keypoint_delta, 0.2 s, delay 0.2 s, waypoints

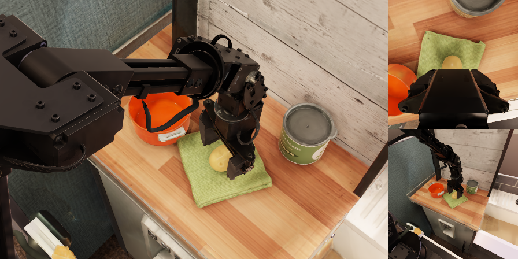R 38 568 313, -3 100 -2, 52 -1 -85, 49. Camera 618, 0 85 52, 100 0 0

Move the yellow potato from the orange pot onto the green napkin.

R502443500503499513508502506
